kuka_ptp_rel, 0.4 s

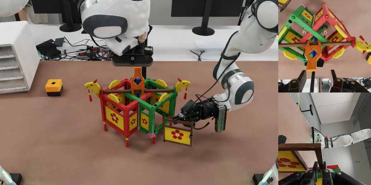R joints 52 19 -28 -154 94 85 106, 200 -151 175, -39 92 -6, 9 10 99, 9. L joints 5 -13 -74 -117 21 121 100, 283 20 382, 50 3 -86, -4 100 1, 48. Camera -502 0 817, 81 -1 -59, 0 -100 1

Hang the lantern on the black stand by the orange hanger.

R: GRIP(0.0)
L: PTP_REL {A1 11.52, A2 3.13, A3 -12.41, A4 3.11, A5 1.82, A6 -2.49, A7 -0.54}
L: GRIP(48.6)
